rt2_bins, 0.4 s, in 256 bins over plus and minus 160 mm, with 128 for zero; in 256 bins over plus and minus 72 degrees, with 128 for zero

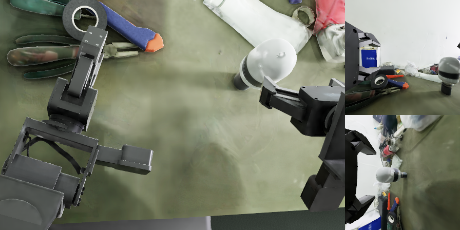R 316 -154 192, 65 -1 -76, 0 100 -1, 107. L 368 151 170, 95 -32 -8, -8 0 -100, 64. Camera 151 181 721, 20 -24 -95, -4 -97 24

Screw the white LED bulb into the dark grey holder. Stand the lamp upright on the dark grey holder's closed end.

0 128 128 129 128 128 128 1 128 128 128 128 128 128 102
